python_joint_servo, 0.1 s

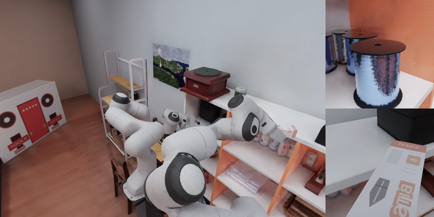R joints -32 -63 58 -148 22 145 84, 419 -121 360, 72 -33 -61, -44 -90 -4, 36. L joints -75 -78 108 -144 7 171 139, 524 390 72, 63 -70 -33, -74 -67 0, 77. Camera -411 -365 842, 54 70 -47, 79 -61 0
right.servo_j([-0.556, -1.098, 1.020, -2.582, 0.382, 2.539, 1.467])
right.gripper.move(0.036)
left.servo_j([-1.315, -1.368, 1.885, -2.507, 0.118, 2.991, 2.418])
left.gripper.move(0.077)

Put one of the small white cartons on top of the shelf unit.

right.servo_j([-0.637, -0.877, 0.957, -2.456, 0.334, 2.603, 1.257])
right.gripper.move(0.032)
left.gripper.move(0.078)
